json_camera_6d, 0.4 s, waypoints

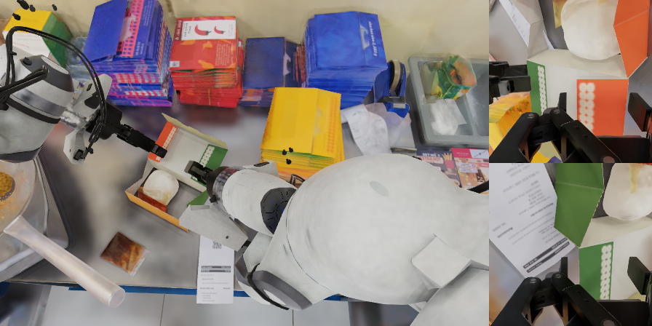R -92 32 732, -43 -10 90, -77 -48 -42, 66. L -209 -29 753, 67 45 59, -56 -20 80, 66. Camera 753, 1 -41 -91
{"right": {"position": [-0.092, 0.032, 0.732], "rotation": [-0.471, 0.872, -0.132, -0.771, -0.480, -0.418], "gripper": 0.066}, "left": {"position": [-0.209, -0.029, 0.753], "rotation": [-0.479, 0.870, -0.114, -0.562, -0.204, 0.802], "gripper": 0.066}}

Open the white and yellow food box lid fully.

{"right": {"position": [-0.088, 0.034, 0.715], "rotation": [-0.469, 0.873, -0.136, -0.771, -0.479, -0.420], "gripper": 0.066}, "left": {"position": [-0.210, -0.029, 0.749], "rotation": [-0.479, 0.868, -0.128, -0.608, -0.223, 0.762], "gripper": 0.066}}
